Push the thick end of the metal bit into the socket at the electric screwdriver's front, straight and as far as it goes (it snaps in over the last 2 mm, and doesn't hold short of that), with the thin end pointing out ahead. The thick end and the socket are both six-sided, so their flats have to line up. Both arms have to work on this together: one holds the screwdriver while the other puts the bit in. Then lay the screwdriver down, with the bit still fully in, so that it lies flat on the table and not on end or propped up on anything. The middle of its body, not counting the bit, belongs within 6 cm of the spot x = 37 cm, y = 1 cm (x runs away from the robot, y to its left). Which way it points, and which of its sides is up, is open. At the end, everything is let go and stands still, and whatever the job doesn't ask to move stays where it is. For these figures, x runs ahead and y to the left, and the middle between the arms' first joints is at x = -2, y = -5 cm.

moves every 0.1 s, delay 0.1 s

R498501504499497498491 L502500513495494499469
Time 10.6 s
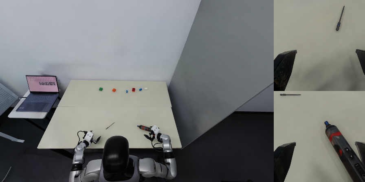C550 R526730339429549550562509578083e558709271 L422739334531551580589512457083e417715253

R496502509499494495491 L503501525490487498469
R496504511498491493495 L505502530486483497482
R497507510498491493500 L506506526484482496500
R497508510498491493500 L506508522483482496500
R496509510498491493500 L507509520483481495500
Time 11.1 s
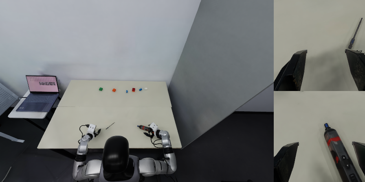C550 R524730343428554543554505584074e559707278 L423737347517559579597505475053e417718268

R497509510498491492500 L505510517483481496500
R497510509497491492500 L505510516483481496500
R498510509497491492500 L504510514484481497500
R499510509498491492500 L502508514485480497500
R499511509498491492500 L509505512487483494500
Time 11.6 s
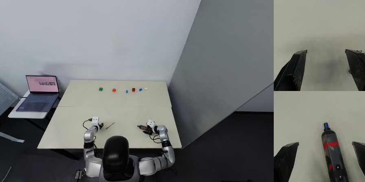C550 R522734348429563530540502591074e557705288 L423739357496576565599496511053e427718292

R498511509498491493500 L513502513488483493500
R497510509498491493500 L512501512489483494500
R498510509499491493500 L511501511490482495500
R499507505499494495500 L509500509491481496500
R500504503500497497500 L508498510491481496500
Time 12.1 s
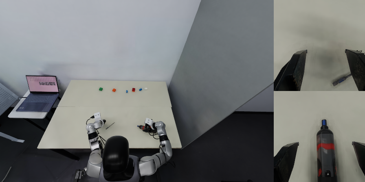C550 R521738352432570520530501596074e555704295 L427741362488585551592490537053e435714303

L506498508492480497500e513487514
R499497502 L507498507492480497500e510488511
R499496503 L512496507494481495500
R499496503 L513493508495481496500
R499497502 L512494506495480497500
